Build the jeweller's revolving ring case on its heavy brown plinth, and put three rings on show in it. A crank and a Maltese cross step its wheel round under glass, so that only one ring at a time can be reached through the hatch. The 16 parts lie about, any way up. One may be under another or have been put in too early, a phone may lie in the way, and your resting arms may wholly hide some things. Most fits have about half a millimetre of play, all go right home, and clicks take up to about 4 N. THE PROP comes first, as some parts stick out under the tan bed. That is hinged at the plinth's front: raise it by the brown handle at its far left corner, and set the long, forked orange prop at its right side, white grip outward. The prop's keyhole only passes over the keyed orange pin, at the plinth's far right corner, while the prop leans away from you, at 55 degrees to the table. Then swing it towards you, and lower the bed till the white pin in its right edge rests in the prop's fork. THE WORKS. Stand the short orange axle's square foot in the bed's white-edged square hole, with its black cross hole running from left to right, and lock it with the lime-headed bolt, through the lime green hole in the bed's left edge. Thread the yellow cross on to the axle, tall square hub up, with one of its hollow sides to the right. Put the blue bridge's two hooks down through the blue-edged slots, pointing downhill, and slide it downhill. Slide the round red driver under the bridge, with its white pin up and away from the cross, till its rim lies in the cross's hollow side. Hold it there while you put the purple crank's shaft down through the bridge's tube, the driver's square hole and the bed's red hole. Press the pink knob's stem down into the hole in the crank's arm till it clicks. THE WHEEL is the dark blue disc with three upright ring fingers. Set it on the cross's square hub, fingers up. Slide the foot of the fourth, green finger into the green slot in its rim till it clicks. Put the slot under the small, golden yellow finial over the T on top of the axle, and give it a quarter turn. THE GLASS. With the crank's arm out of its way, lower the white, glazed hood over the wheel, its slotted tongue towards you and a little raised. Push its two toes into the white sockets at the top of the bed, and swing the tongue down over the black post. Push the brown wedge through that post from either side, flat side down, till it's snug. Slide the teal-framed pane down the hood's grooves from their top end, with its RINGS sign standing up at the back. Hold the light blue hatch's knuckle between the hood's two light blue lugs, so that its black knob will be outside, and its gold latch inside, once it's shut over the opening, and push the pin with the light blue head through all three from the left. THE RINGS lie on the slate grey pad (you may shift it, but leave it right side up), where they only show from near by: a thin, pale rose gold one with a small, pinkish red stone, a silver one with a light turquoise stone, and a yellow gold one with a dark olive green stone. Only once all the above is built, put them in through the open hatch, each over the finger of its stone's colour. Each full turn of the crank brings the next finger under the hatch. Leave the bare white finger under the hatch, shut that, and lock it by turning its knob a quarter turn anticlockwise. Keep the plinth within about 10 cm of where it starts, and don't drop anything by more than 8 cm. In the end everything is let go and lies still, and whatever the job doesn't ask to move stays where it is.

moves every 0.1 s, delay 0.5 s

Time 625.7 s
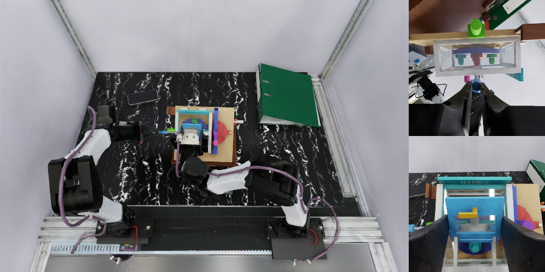C559 R490691369506491599600499494066 L456703377572556542503437578012

hold
hold
R501502500
R501502500
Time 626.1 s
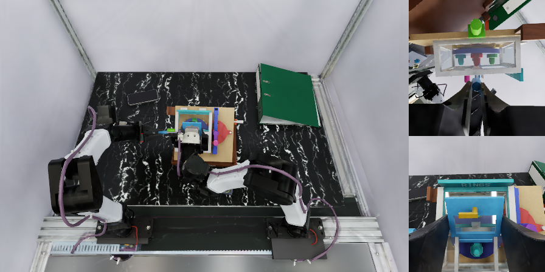C559 R489690371505489599600501495066 L456703377572556542503437578012

R501502500
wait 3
R502502501499503498490
R502503502499505497490
R503503502499507496490
R503501503499509496490
R504497503500509497490
R505494503500509498490
R505494502500507499490
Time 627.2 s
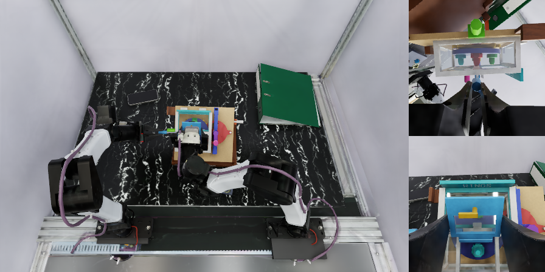C559 R489691371504489599600501496066 L456703377572556542503437578012

R505495502500506500490
R504495503500504501490
R503496503500503502490
R503496503500503502490
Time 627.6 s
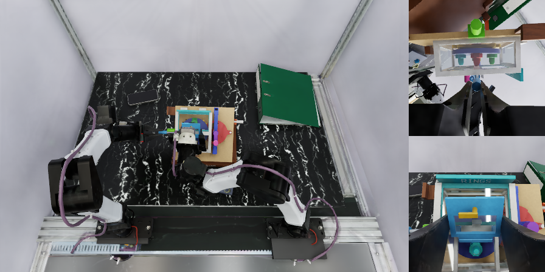C559 R489693372509489599599496491066 L456703377572556542503437578012

R502496502500503502490
R501496501
R501496501
R501496501
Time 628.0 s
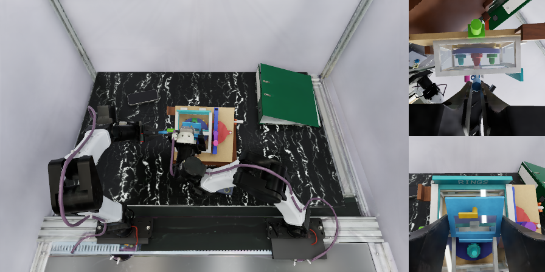C559 R489693372512489599599494487066 L456703377572556542503437578012

R501497501
R501498500
hold
hold
